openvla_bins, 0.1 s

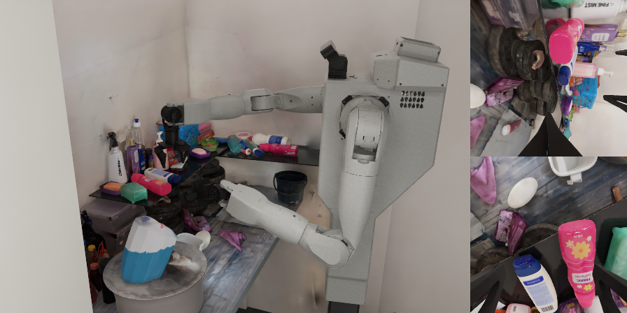R -256 26 1861, 0 94 35, -79 21 -57, 89. L -167 141 1776, -57 7 82, -22 -97 -7, 0. Base. Camera 1077, 0 -94 -34

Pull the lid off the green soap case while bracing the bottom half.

128 128 128 128 128 128 253 128 128 128 128 128 128 0 132 129 129
